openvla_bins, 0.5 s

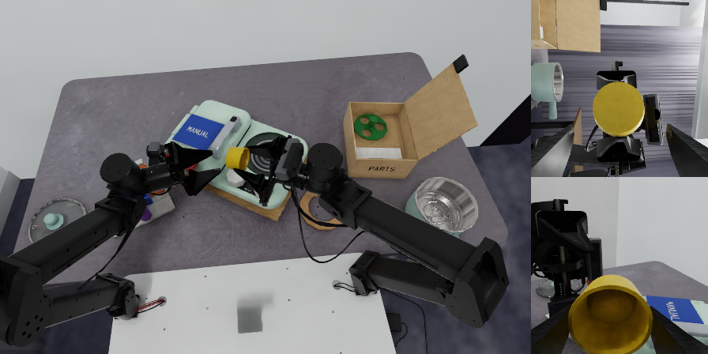R -47 -36 691, -94 -27 22, 34 -82 46, 57. L -119 -29 696, 96 -26 3, -11 -49 -86, 71. Camera 865, -1 -50 -87

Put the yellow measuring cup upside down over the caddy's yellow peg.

128 128 128 128 128 128 127 129 128 128 128 128 128 209
